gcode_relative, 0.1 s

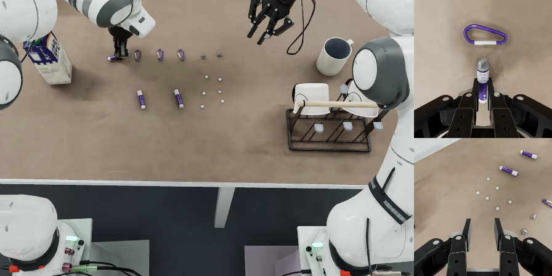R 540 -160 147, -57 49 -66, 66 75 -1, 33. L 564 253 19, -7 26 -96, -97 -24 0, 12. Camera -146 -27 998, 40 0 -91, 2 -100 1

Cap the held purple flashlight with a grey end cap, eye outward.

T1 G91 G1 X0.0 Y0.0 Z0.0 A0.0 B0.0 C0.0 S32.4
T2 G91 G1 X-0.5 Y0.1 Z-0.1 A0.0 B0.0 C0.0 S25.6
